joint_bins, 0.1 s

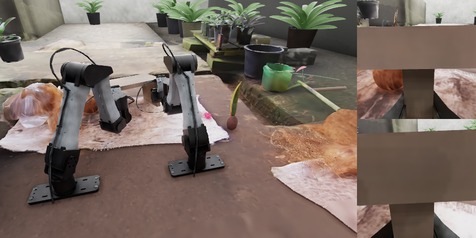R joints 3 124 46 78 -14 1, 510 -148 101, 96 30 -1, 30 -96 -2, 21. L joints -37 122 40 85 -56 2, 420 75 105, 95 32 3, 32 -95 0, 20. Camera -542 -11 529, 84 -22 -50, -25 -97 0

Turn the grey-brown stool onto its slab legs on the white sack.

128 129 128 129 127 129 47 128 130 128 130 127 129 48
